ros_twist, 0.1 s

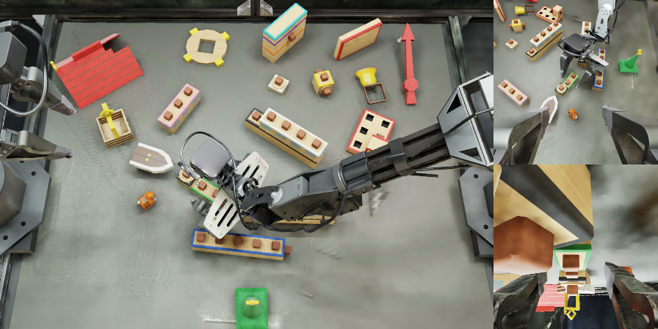R 21 87 26, 38 60 -70, -84 54 0, 54. L 12 250 279, 0 -71 -70, -100 -7 7, 54. Camera -267 12 839, 38 0 -92, 1 -100 0

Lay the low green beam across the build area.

right_twist: {linear: {x: 0.005, y: -0.004, z: 0.001}, angular: {x: 0.00, y: 0.00, z: 0.00}}
right_gripper: {position: 0.054}
left_twist: {linear: {x: 0.000, y: 0.000, z: 0.000}, angular: {x: 0.00, y: 0.00, z: 0.00}}
left_gripper: {position: 0.054}
